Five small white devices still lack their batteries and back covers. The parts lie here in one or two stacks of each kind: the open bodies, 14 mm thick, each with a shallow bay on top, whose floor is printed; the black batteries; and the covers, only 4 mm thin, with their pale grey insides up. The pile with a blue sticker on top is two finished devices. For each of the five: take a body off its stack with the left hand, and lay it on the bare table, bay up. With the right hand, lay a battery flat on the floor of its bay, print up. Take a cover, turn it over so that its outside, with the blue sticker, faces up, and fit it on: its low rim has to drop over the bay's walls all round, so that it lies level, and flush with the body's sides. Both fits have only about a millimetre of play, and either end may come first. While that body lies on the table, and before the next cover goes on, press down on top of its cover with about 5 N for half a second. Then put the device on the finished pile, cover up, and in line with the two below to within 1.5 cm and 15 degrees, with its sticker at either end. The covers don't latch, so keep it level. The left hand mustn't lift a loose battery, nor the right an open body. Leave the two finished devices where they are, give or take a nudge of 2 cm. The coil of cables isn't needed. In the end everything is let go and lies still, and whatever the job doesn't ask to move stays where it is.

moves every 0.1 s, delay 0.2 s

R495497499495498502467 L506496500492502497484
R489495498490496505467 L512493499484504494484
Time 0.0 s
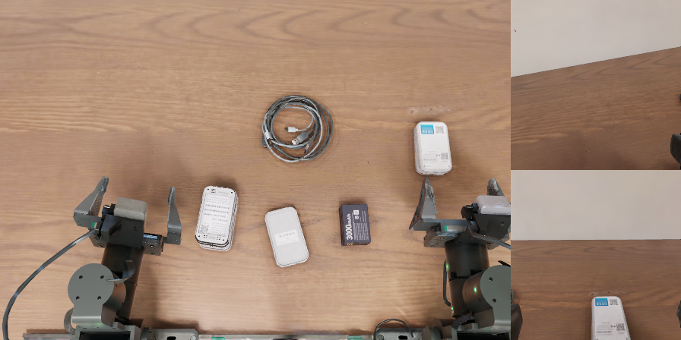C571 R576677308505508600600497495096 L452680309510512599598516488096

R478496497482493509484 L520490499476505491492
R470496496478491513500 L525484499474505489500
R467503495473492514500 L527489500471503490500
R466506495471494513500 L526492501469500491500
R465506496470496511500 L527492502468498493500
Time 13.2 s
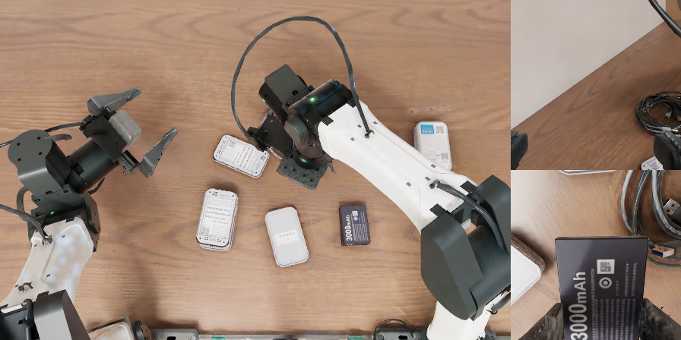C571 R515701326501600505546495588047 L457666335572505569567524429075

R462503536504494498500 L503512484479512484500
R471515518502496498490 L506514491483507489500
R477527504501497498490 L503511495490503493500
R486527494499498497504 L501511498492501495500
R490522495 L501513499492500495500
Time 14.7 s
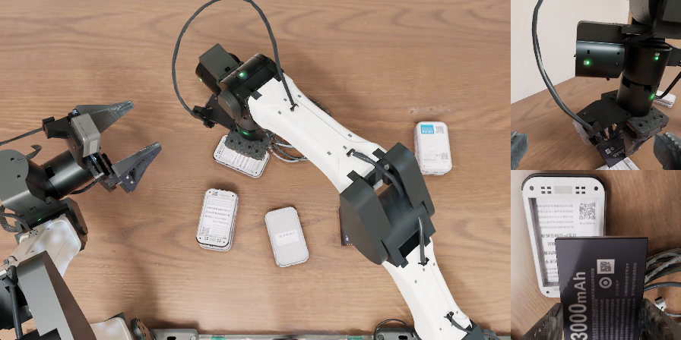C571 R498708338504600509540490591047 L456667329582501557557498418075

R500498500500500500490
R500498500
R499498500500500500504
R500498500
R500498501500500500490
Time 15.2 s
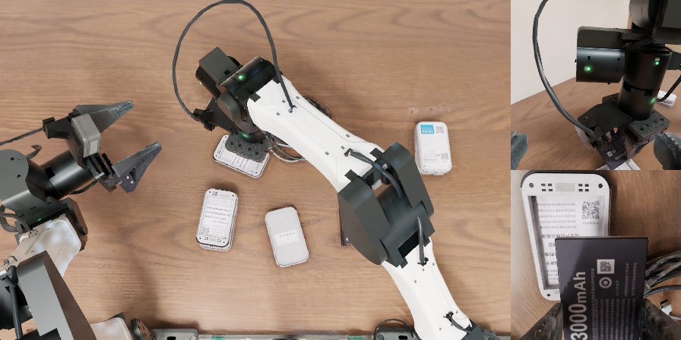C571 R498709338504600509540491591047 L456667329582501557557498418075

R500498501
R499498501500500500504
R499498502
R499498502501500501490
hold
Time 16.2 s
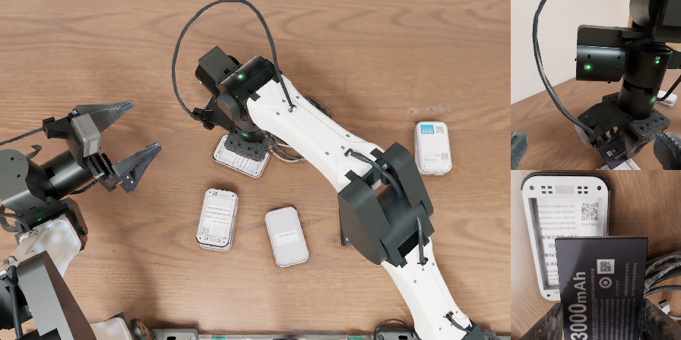C571 R498709338504600509540490591047 L456667329582501557557498418075

R491512497
R492511499
R494509500501500500490
R497506500
R498504500500500500504
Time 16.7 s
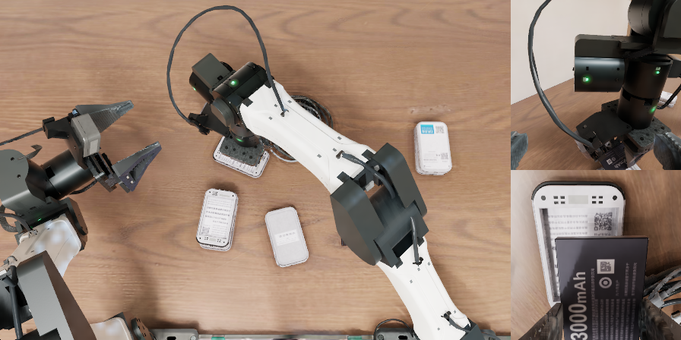C571 R496711337505600508540491591047 L456667329582501557557498418075

R499504500
R499504500500501500490
R499503500
R499502500500500501504
R499502500
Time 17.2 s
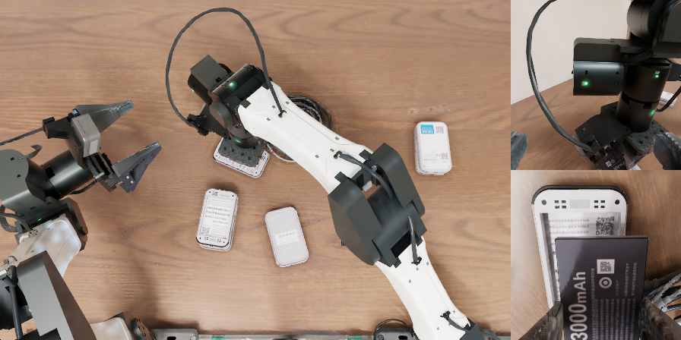C571 R495712337505600508540490591047 L456667329582501557557498418075

R500502500500500500490
R501502499
R501502499500500500504
R501502499
R501501498499500500490
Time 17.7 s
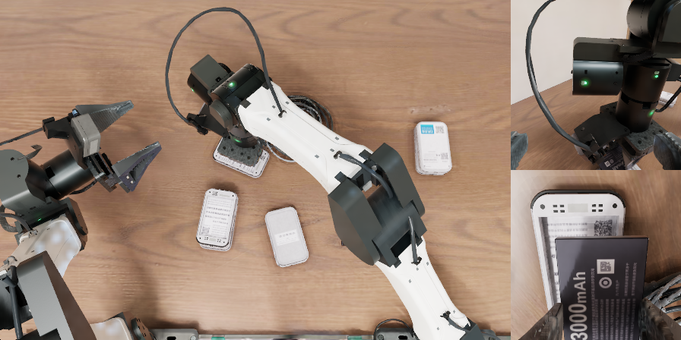C571 R495712337504599509540490591047 L456667329582501557557498418075

hold
R500499500500500500504
hold
R497503498500500500490
R494506496
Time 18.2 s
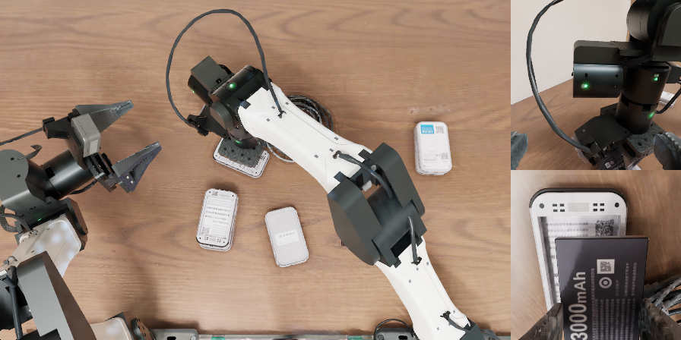C571 R495713337504600509540490591047 L456667329582501557557498418075

R494509496499500499504
R494511495
R497511498
R498508500499501500490
R498504502
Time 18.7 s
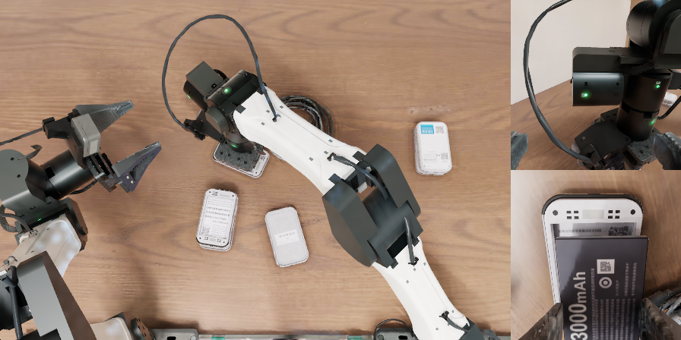C571 R493715335505600508540491591047 L456667329582501557557498418075

R498504502500500500504
R498503502
R498502502501500500490
R498501502
R498501502501500501504
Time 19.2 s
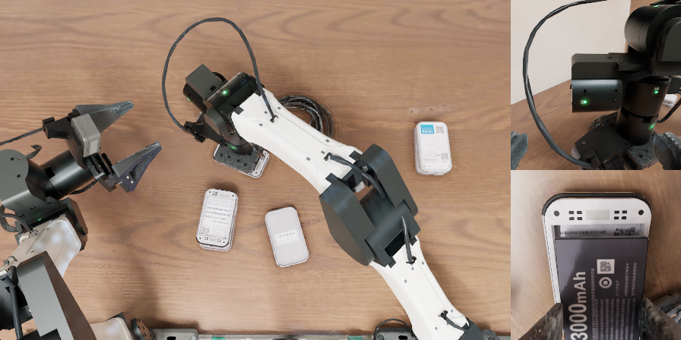C571 R493716335506600507540491591047 L456667329582501557557498418075

R498501502
R500501500500500500490
hold
R500501500500500500504
R498501499
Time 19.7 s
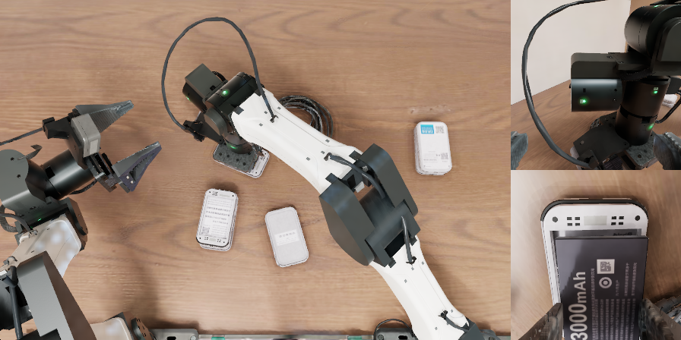C571 R493716336505600508540491591047 L456667329582501557557498418075

R495502498500500500490
R494501498501500501490
R493500499501501501504
R496498500
R498498501
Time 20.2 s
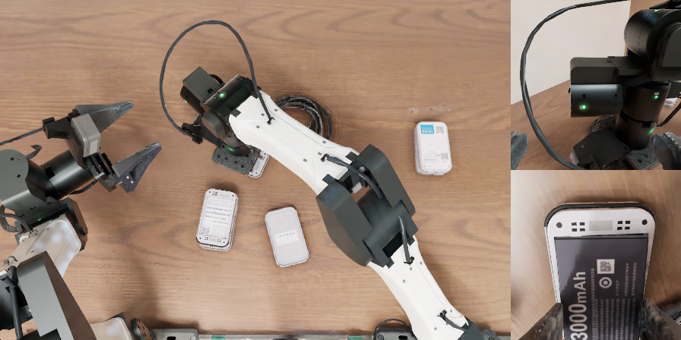C571 R491717335505600508540490591047 L456667329582501557557498418075

R498498501501500501490
R498497501
R499497501501500501516
R499497500500500500516
R499497500500500500511
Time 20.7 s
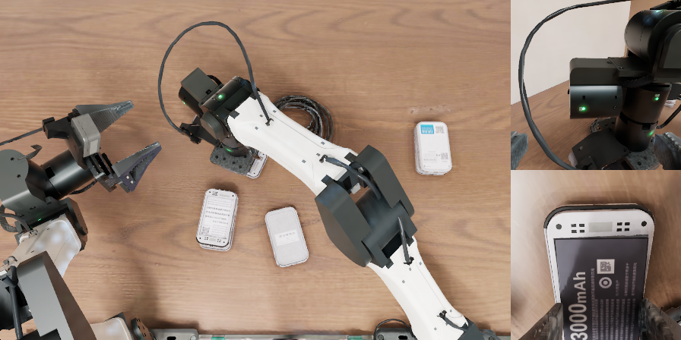C571 R491717335504600509541490591051 L456667329582501557557498418075

R499497501
R499497501
R500498501
R500499501
hold
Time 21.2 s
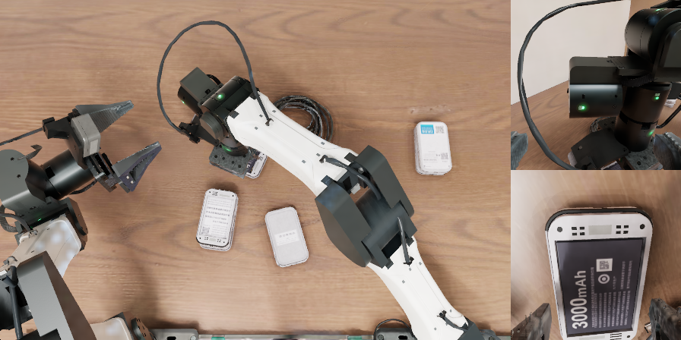C571 R491717335504600509541490591062 L456667329582501557557498418075

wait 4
R499492501502500502500
R498483502503500503500
R498472502504500505500
R497461504506500507500
R503455490505508509512
R511451475504517510512
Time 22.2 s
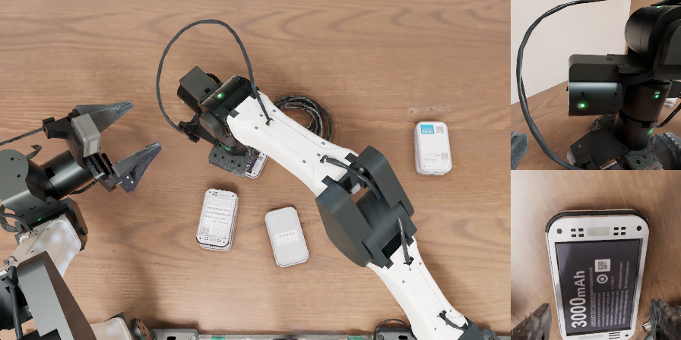C571 R490716336503599510541490591062 L456667329582501557557498418075

R521459455501529512506
R525471441499537513500
R528481432495543513500
R529484430493547514500
R528487433493547514500
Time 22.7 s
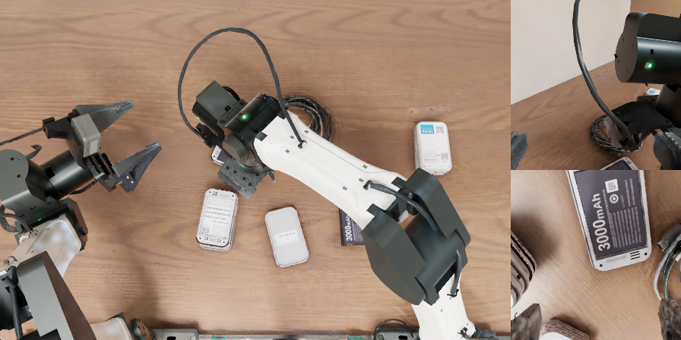C571 R500704318499599512568493573073 L456667329582501557557498418075

R528488435493547513500
R518503453494536511500
R511518470496526508500
R507525484495516503500
R508522487494509498500
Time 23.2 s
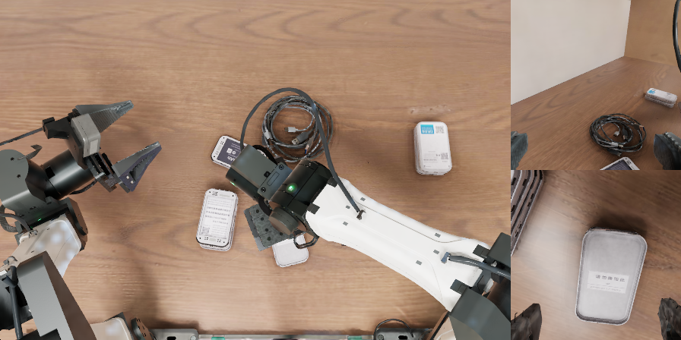C571 R509704297491599509594505533073 L456667329582501557557498418075

R504514492496504499500
R503514493497502499500
R503510494
R503507494
R503506494
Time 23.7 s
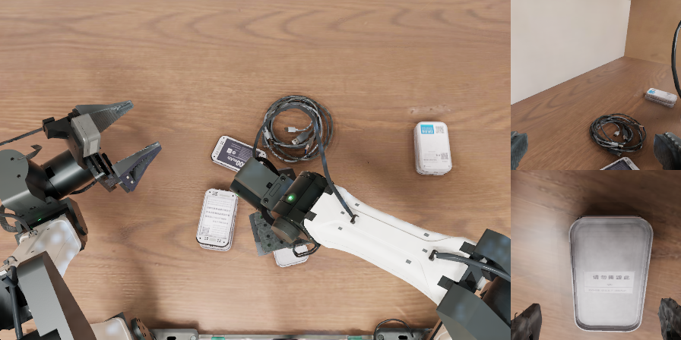C571 R510709295494600505597504525073 L456667329582501557557498418075

R503506494
R503505494
R503506494
R502503495
R501501497
hold
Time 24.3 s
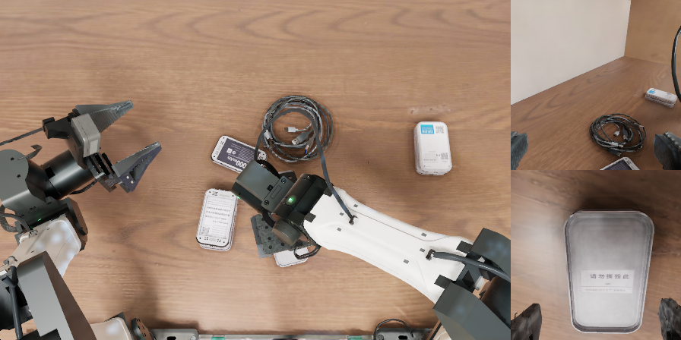C571 R511711294495600504597504525073 L456667329582501557557498418075

hold
R499498501
R499498501
R499498501
R499498501
R499498501
R499498501
R500498501
R500506498499500498500
R501513496497500496500
R503517495496500494500
R505521496495500493500
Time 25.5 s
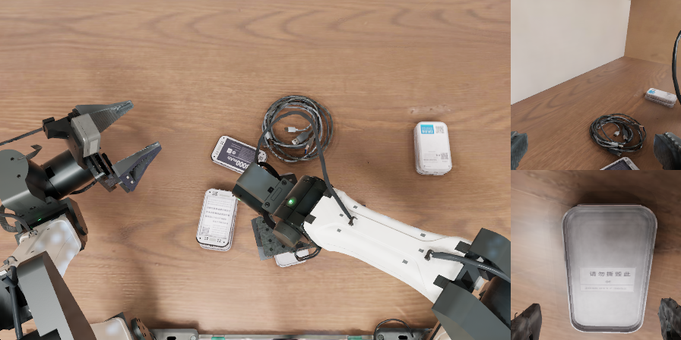C571 R511712293495600503597504525073 L456667329582501557557498418075

R504518497496501494500
R503514498497500496500
R503510498498500497500
R503510498498500497500
R503510498498500496500
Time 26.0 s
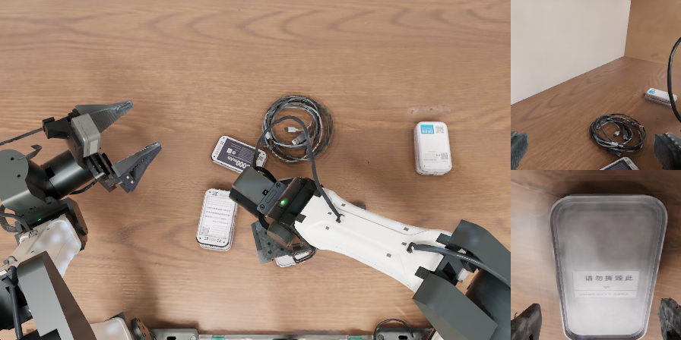C571 R512716292499600500597501525073 L456667329582501557557498418075

R503509498498500496500
R503509498498500497500
R503508499498500497500
R503506499
R502504500
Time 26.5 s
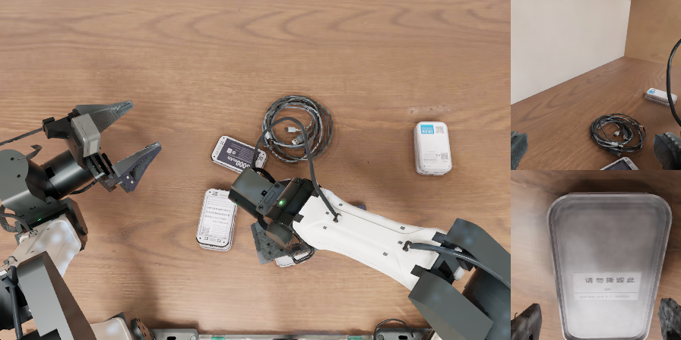C571 R512717292500600499597500525073 L456667329582501557557498418075

hold
hold
hold
hold
R500499501500500500481
R499499501500500500481
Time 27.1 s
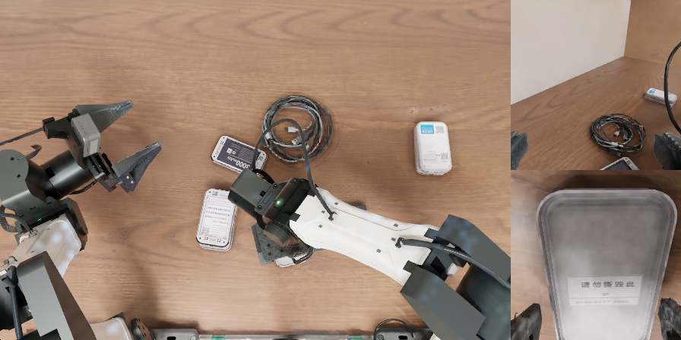C571 R512718291501600498597499525073 L456667329582501557557498418075

R499499501500500500490
R499499501500500501495
R498499501500500501495
R499499501500500500495
R499499501500500500505
R499499501
hold
